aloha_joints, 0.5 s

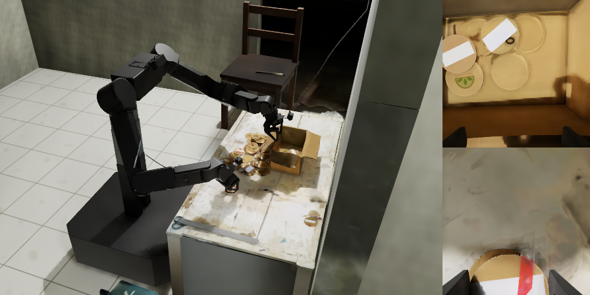R joints -34 28 44 -83 -42 24 62, 470 -105 24, 27 43 -86, 84 -54 0, 53. L joints 54 -22 -48 74 43 34 -81, 600 183 142, 38 -2 -92, -1 -100 1, 67. Camera 899 -1472 1210, -27 78 -56, 94 33 0
[0.938, -0.386, -0.840, 1.295, 0.745, 0.598, -1.422, 0.67, -0.586, 0.482, 0.774, -1.446, -0.736, 0.419, 1.074, 0.53]

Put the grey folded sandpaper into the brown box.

[0.890, -0.415, -0.983, 1.537, 0.735, 0.780, -1.419, 0.68, -0.583, 0.471, 0.778, -1.436, -0.726, 0.416, 1.078, 0.68]
